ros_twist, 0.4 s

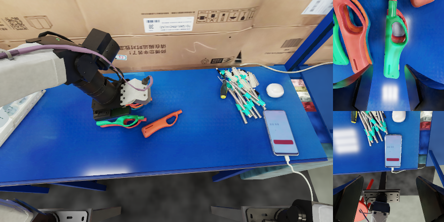R 274 -355 319, 49 -1 -87, -1 -100 1, 87. L 303 160 72, 4 -28 -96, -100 -6 -3, 52. Camera 58 5 557, 45 -1 -89, -1 -100 0

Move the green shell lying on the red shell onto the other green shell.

right_twist: {linear: {x: 0.000, y: 0.000, z: 0.000}, angular: {x: 0.00, y: 0.00, z: 0.00}}
right_gripper: {position: 0.087}
left_twist: {linear: {x: 0.007, y: 0.003, z: -0.034}, angular: {x: 0.00, y: 0.02, z: -0.03}}
left_gripper: {position: 0.052}
